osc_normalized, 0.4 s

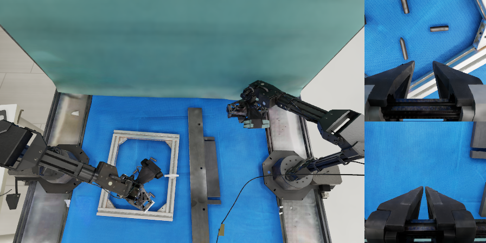R 203 -273 119, -20 1 -98, -8 100 2, 2. L -100 136 74, -1 -4 -100, -64 -77 3, 25. Camera -166 -27 971, 39 0 -92, 3 -100 1

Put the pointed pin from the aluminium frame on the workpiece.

[0.056, -0.028, 0.021, 0.000, -0.002, -0.004, 0.87, 0.021, 0.095, -0.040, 0.029, -0.001, 0.098, 0.08]
